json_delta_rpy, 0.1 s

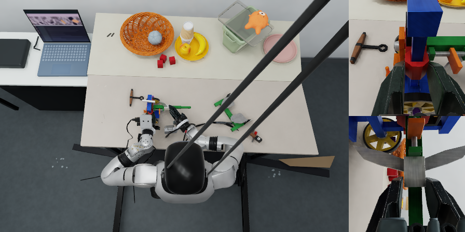R 316 55 86, 80 60 0, 1 -1 100, 23. L 286 147 83, 94 -4 -35, -3 -100 5, 22. Camera -37 39 1046, 31 0 -95, 1 -100 1

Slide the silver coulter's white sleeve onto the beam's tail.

{"right": {"position": {"x": 0.1, "y": -0.4, "z": -0.3}, "rotation": {"roll": 0.3, "pitch": 0.1, "yaw": -0.1}, "grip": 0.47}, "left": {"position": {"x": 0.2, "y": 1.0, "z": 0.0}, "rotation": {"roll": 0.2, "pitch": 0.0, "yaw": 0.3}, "grip": 0.00}}
